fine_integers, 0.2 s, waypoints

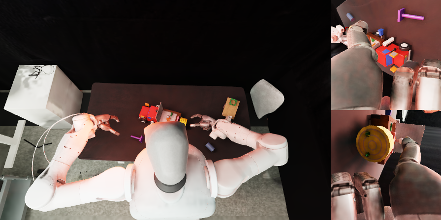R 362 -183 78, -12 91 -40, -69 21 69, 94, tips -68 -39 197, -71 -153 197, -28 -77 96, -8 -81 89, 9 -89 81. L 307 303 213, -37 -46 -80, 83 21 -51, 98, tips -67 38 195, -71 155 196, -29 79 95, -10 81 92, 9 88 82. Camera -14 21 1248, 38 -2 -92, -5 -100 0
36199,-18284,7764,-9844,21810,14994,9400,-6817,-3887,19686,-7106,-15290,19719,-2809,-7671,9639,-796,-8116,8949,944,-8854,8069,30736,30336,21279,-16887,-24135,9689,9799,-6697,3809,19457,-7062,15487,19550,-2872,7863,9515,-975,8093,9165,864,8762,8165

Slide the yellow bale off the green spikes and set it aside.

36288,-16348,6111,-8573,21222,15280,9400,-6817,-3887,19686,-7107,-15290,19719,-2809,-7671,9639,-796,-8116,8949,944,-8855,8069,30731,30364,21281,-16883,-24140,9677,9800,-6699,3809,19457,-7063,15489,19550,-2872,7862,9515,-975,8093,9165,864,8762,8165
